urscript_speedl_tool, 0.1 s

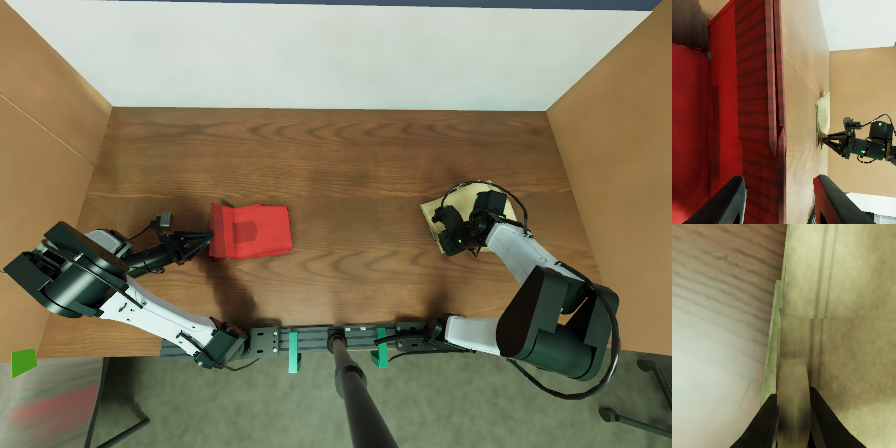R 350 752 206, -5 99 15, 91 -1 41, 12. L -325 705 194, 83 26 49, 30 -95 1, 33. Camera 785, 3 95 32, 100 -4 0

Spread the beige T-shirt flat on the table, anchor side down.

speedl(in_tool([0.042, 0.025, -0.077, -0.09, 0.01, -0.10]), a=5) # right
rq_move(255) # right
speedl(in_tool([0.012, 0.008, -0.030, 0.19, 0.13, -0.04]), a=5) # left
rq_move(170) # left
